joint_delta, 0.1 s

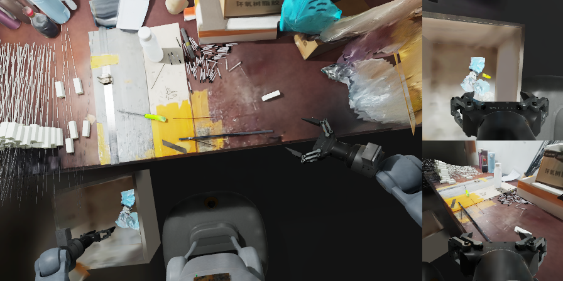R joints -14 -4 -56 105 61 12 -28, 400 -299 853, 51 66 -56, 79 -61 0, 103. L joints -88 51 144 -66 -30 36 32, 112 475 448, 12 -23 -97, 10 -96 24, 103. Camera 334 -26 1646, 9 -2 -100, -13 -99 1

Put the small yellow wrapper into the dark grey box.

R500500500500500500500501 L502500501496500501501501
